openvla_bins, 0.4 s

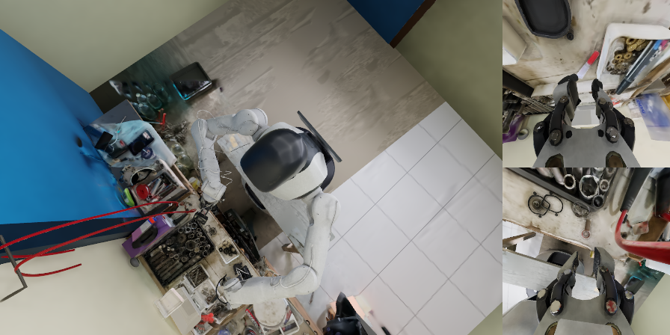R -249 218 1373, -31 50 81, -86 -50 -2, 27. L -125 612 1305, -22 30 93, 50 85 -16, 22. Camera 1453, 0 -17 -99

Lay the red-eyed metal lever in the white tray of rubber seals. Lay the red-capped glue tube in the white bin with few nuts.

126 136 134 135 144 153 54 126 127 133 123 158 178 45
